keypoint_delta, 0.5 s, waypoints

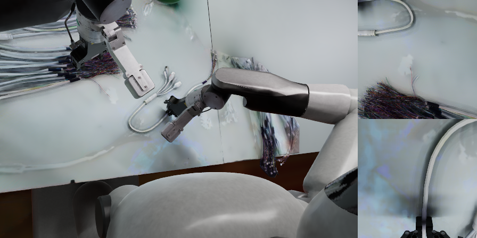R 365 683 160, -4 100 -4, -77 0 64, 6. L 80 558 238, 14 99 -2, -75 9 -66, 44. Camera 701, 50 85 17, 86 -51 0

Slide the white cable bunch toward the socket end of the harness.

R497500484498499504504500493 L515501495495501507497502489
